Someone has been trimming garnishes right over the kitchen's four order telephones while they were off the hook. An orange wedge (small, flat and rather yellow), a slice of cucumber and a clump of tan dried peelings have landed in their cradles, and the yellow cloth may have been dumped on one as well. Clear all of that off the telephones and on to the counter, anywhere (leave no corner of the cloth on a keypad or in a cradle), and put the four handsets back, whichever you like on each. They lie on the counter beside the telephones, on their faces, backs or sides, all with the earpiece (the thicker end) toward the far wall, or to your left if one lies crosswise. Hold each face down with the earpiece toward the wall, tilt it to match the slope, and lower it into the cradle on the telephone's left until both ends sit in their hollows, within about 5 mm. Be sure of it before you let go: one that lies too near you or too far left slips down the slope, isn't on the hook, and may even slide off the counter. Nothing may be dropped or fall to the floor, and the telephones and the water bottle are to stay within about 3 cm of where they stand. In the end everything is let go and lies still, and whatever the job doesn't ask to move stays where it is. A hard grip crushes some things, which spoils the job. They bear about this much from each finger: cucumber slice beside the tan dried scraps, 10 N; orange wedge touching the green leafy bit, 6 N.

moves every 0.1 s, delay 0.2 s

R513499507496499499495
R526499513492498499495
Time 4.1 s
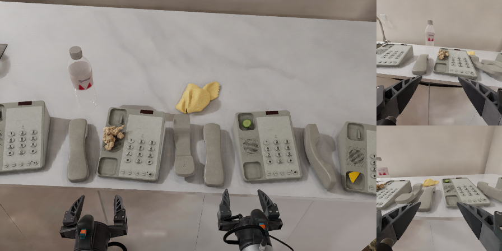C551 R542699361493515599600505506076e555671221 L455706357497518598600494505077e458671216

R534493517493499498500
R533493517493499498494
R534493518493498498494
R533492518493498497500
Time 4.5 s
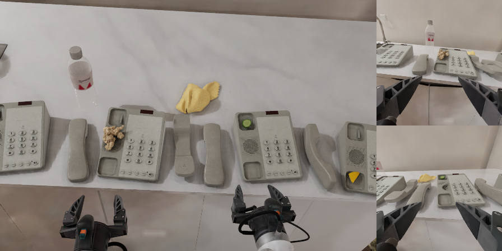C551 R551700365491527596600505508071e560672225 L455706357497518598600494505077e458671216

R534493518493499497494
R534494518492499498494
R533494517492499498500
R533493518493498498494
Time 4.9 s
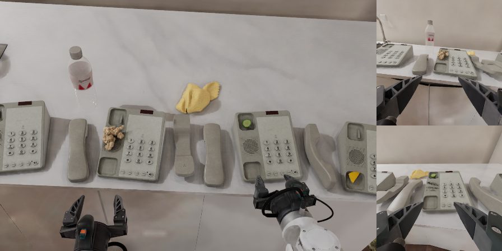C551 R564699372489539591599503510063e568672234 L455706357497518598600494505077e458671216

R534494518492498498494
R535494517493499497500
R534493518493499498494
R533495517492499498494
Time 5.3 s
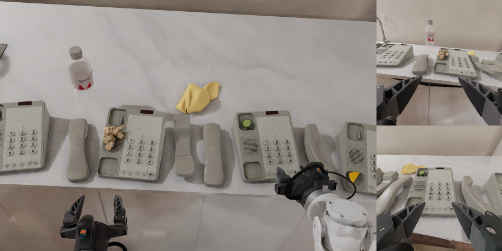C551 R576698379488551585599502513056e577671245 L455706357497518598600494505077e458671216

R532493517493499498500
R519495511496499499500
R516497509497499499495
R514500508495499499495
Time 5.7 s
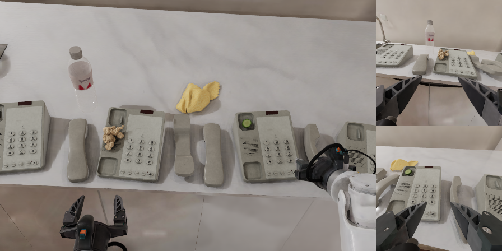C551 R588696385488560579599501514050e586666256 L455706357497518598600494505077e458671216

R516498508496499499500
R512497507497499499500
R510499505
R507498505498500499500
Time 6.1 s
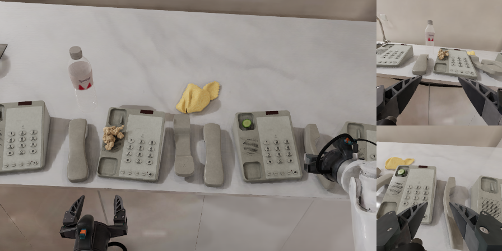C551 R593696388487564576599501516046e590663261 L455706357497518598600494505077e458671216

R507499504e510492506
R507499504498499499500e510491506
R508500503497499499500
R506499503
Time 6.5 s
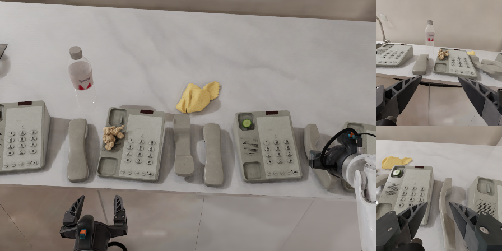C551 R596695390488566574599500516046e593660264 L455706357497518598600494505077e458671216

R504499502
hold
hold
hold
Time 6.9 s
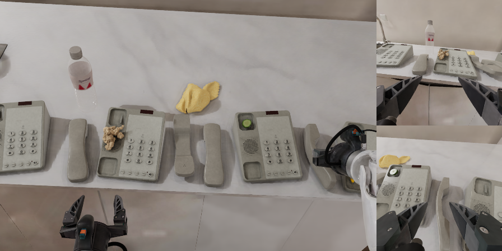C551 R598695391488568573599500516046e594658266 L455706357497518598600494505077e458671217

hold
R499514503 L504491511494501496500
R499527507500499500500 L507481521489502492500
R497523504 L504476519495501494500
R497519505 L504478519494501494500
R498522509 L507479522489502491500
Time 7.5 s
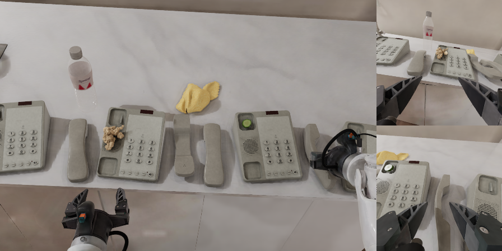C551 R598701392487568573599500517046e593658268 L457703361500528596599488504077e459672221

R497518506 L504475519495501494500
R497512506499500500494 L504477519494500494494
R498510510500499500494 L507480522489501492494
R497508507 L504476521495501494500
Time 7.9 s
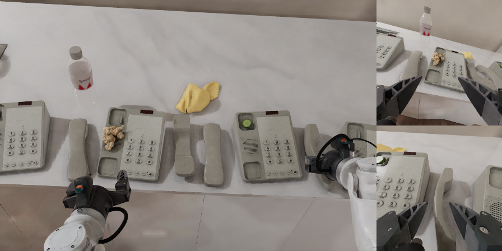C551 R598708395487568572598500517044e591658271 L459697368505540591597478504075e460674230

R498502503500500500460 L503477520494501494500
R498500501500500500461 L507479522489501491500
R498500500500500500477 L505478520494500494500
R498500500500500500482 L504479520494501494500
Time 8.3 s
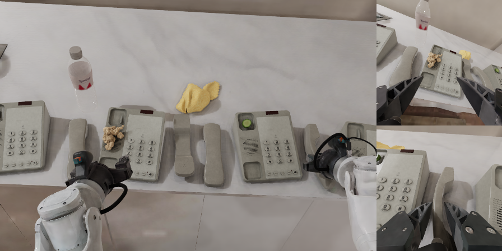C551 R598711397487568572598500518022e590658273 L462690375512552584594468506071e462675244

R498500500500500500482 L506480522489502491500e438493547
R499500500500500500482 L504483519491503495500e444491541
L506480522488503494494e449482550
L506476526486503493494e462474558
